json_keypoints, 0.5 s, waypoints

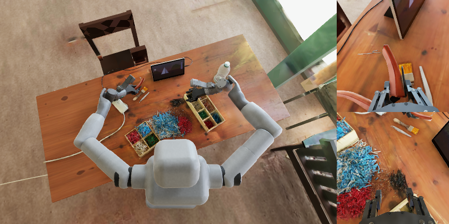R 483 -99 186, 4 74 -67, 100 -6 0, 48. L 605 255 62, 54 -52 -66, -70 -72 0, 30. Camera 17 36 1271, 31 -1 -95, -1 -100 0
{"right": {"points": [478.0, -187.8, 267.2, 449.3, -97.4, 186.3, 516.9, -101.2, 186.4]}, "left": {"points": [541.0, 317.9, 141.3, 588.0, 237.3, 61.8, 622.8, 273.1, 61.9]}}

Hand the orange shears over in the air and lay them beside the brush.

{"right": {"points": [478.0, -187.8, 267.3, 448.7, -97.3, 186.4, 517.7, -101.2, 186.5]}, "left": {"points": [543.9, 333.5, 116.1, 605.1, 267.8, 35.8, 618.2, 282.9, 35.9]}}
